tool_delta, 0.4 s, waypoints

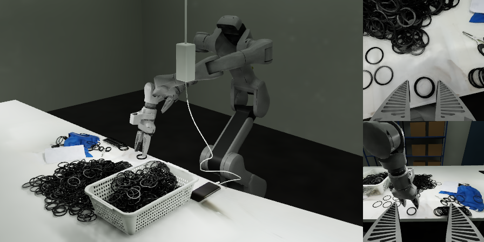R -150 662 2018, -62 38 -69, -74 2 67, 119. L -217 841 1837, -22 96 -16, -59 0 81, 68. Camera 879, 0 34 94, 100 0 0

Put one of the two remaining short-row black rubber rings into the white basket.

L491502519500498500501
